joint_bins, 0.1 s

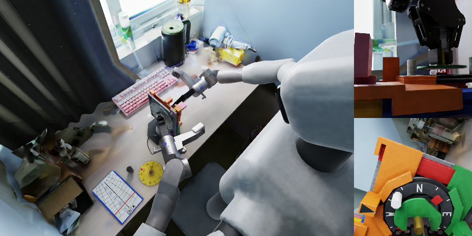R joints 51 41 -81 -62 98 34 64, 432 -44 135, -2 100 2, 34 3 -94, 11. L joints -19 46 65 -124 47 41 -4, 430 30 170, 87 -45 -20, -23 0 -97, 0. Camera 91 256 798, 37 -36 -85, -69 -72 0

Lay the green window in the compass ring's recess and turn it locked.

128 127 128 129 128 128 128 0 128 128 128 128 128 128 128 0
